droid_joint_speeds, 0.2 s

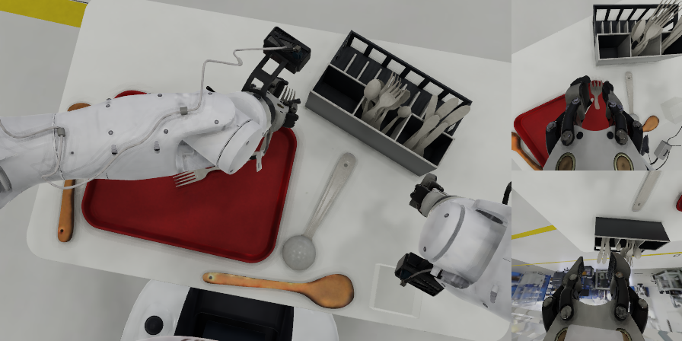R joints 55 -66 -81 -127 -88 -28 16, 375 -279 231, 36 -13 -92, 27 96 -3, 44. L joints 18 -66 0 -90 6 40 -32, 496 -6 190, 52 -32 -79, -41 -91 9, 20. Camera 227 -11 998, 16 4 -99, 22 -98 0

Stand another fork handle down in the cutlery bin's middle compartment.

[0.00, 0.00, 0.00, 0.00, 0.00, 0.00, 0.00, 0.62, 0.01, -0.27, -0.01, 0.12, 0.15, 0.03, 0.24, 1.00]
